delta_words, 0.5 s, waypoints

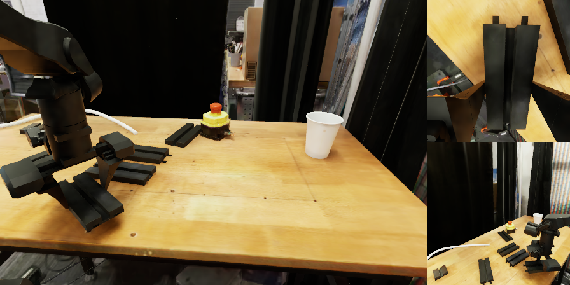R -230 275 355, -5 100 4, 68 0 74, 59. Camera 325, 0 43 90, 100 -1 0

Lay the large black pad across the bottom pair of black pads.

R right 27 up 19 away 102 cw 33 close 40
